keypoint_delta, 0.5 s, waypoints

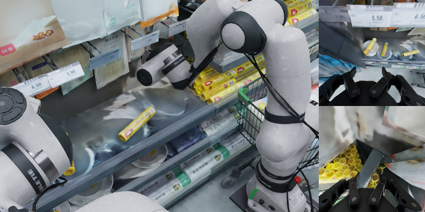R 80 814 1218, 39 29 87, -34 -84 43, 66. L -359 641 502, -32 86 39, 78 1 63, 89. Camera 1052, 0 68 73, 100 0 0

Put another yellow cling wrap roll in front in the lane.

R393551377515539451463577500
